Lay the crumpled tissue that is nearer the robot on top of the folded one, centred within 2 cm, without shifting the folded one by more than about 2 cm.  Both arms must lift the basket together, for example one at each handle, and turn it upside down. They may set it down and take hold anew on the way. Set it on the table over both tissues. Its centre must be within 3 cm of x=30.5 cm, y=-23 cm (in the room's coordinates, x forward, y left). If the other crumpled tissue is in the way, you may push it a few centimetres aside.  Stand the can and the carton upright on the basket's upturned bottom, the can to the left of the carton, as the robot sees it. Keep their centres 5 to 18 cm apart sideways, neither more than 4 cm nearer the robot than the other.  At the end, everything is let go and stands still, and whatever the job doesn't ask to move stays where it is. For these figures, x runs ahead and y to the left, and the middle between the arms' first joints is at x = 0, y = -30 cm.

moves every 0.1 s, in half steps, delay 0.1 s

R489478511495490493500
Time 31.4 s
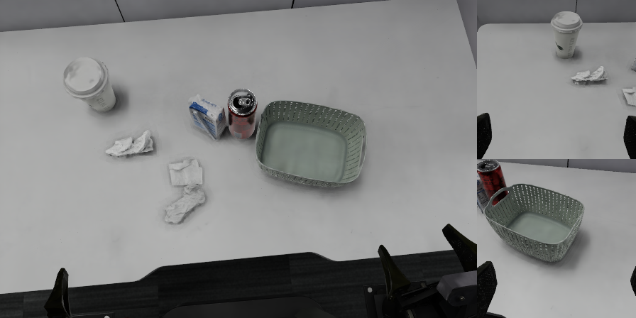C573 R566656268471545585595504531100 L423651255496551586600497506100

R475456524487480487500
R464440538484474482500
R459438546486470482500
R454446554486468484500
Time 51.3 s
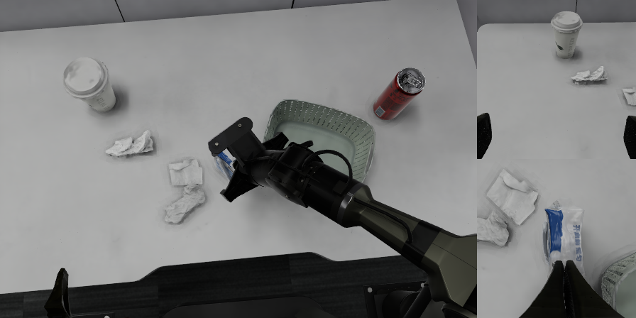C573 R501681300466589529569503572000 L423651255496551586600497506100

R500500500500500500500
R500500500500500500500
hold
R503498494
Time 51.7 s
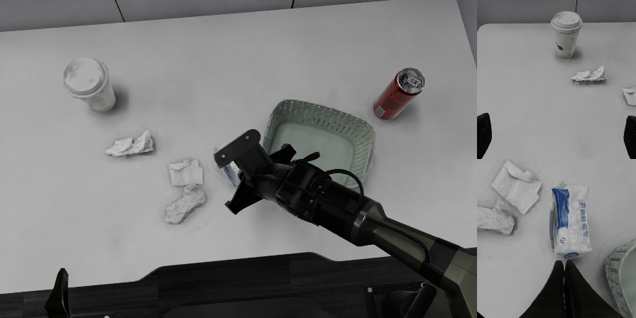C573 R502680298466589530570503571000 L423651255496551586600497506100

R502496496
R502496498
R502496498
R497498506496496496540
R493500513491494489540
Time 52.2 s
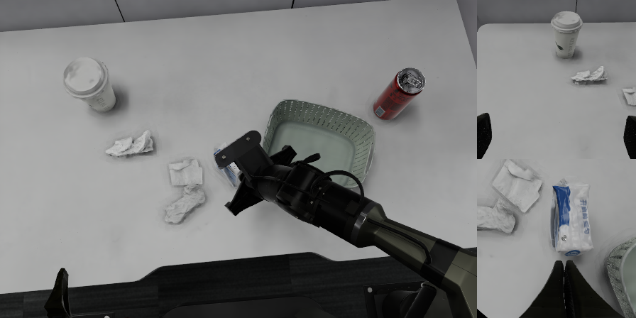C573 R502680298466589530570503571011 L423651255496551586600497506100

R490502521488490485540
R490508523484490482540
R492512523484490482535
R492512521484490482520
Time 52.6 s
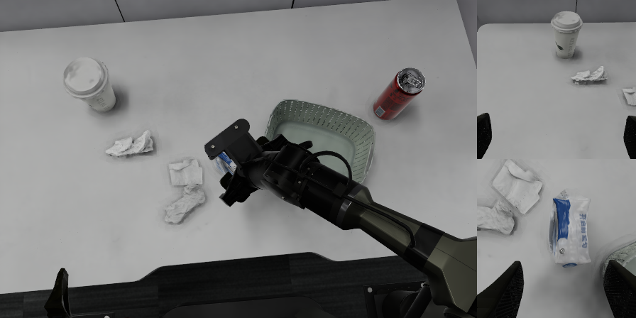C573 R499680302473594522566502575076 L423651255496551586600497506100

R492512521484490482506
R492512521482490482500
R490526517487492487500
R491542511491496491500
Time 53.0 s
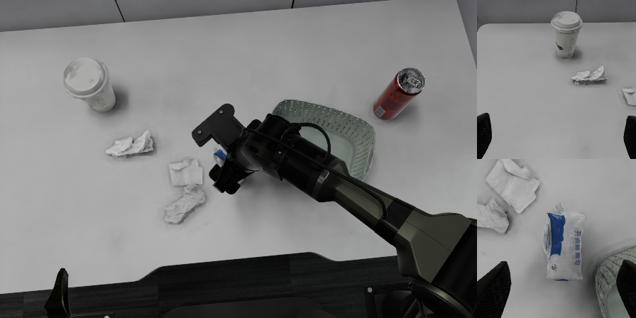C573 R497681306479597515563501578078 L423651255496551586600497506100

R491554507494498495500
R489554507
R489552509
R491550509
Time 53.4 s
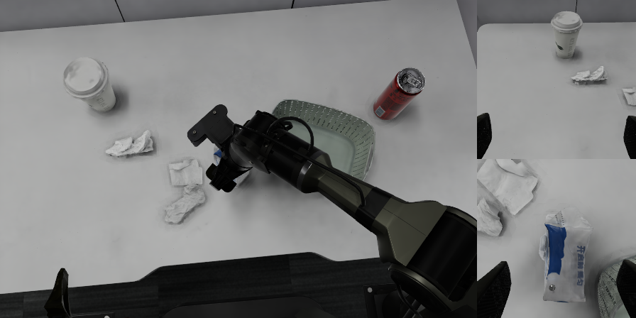C573 R496688306481597514562501578078 L423651255496551586600497506100

R493546507
R493540505
R498528504498500500460
R500518502498500500460
